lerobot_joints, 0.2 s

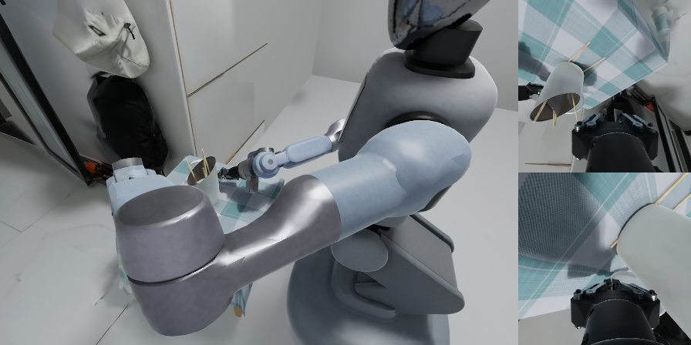R joints -42 68 -19 93 -101 -22 -55, 579 -121 22, 82 -11 -56, 49 65 58, 3. L joints -37 -40 90 -85 94 -16 -17, 631 131 184, 45 -58 -68, 77 64 -3, 17. Camera 111 569 775, 27 -70 -67, -93 -36 0
{"right_j1.pos": -42.5, "right_j2.pos": 67.7, "right_j3.pos": -19.0, "right_j4.pos": 92.6, "right_j5.pos": -101.0, "right_j6.pos": -21.5, "right_j7.pos": -54.7, "right_grip.pos": 3, "left_j1.pos": -36.9, "left_j2.pos": -40.2, "left_j3.pos": 90.0, "left_j4.pos": -84.6, "left_j5.pos": 94.1, "left_j6.pos": -15.9, "left_j7.pos": -16.9, "left_grip.pos": 16}

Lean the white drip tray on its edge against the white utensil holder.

{"right_j1.pos": -42.5, "right_j2.pos": 67.9, "right_j3.pos": -19.1, "right_j4.pos": 92.3, "right_j5.pos": -101.0, "right_j6.pos": -21.4, "right_j7.pos": -54.8, "right_grip.pos": 17, "left_j1.pos": -36.9, "left_j2.pos": -40.2, "left_j3.pos": 90.0, "left_j4.pos": -84.6, "left_j5.pos": 94.1, "left_j6.pos": -15.9, "left_j7.pos": -16.9, "left_grip.pos": 17}
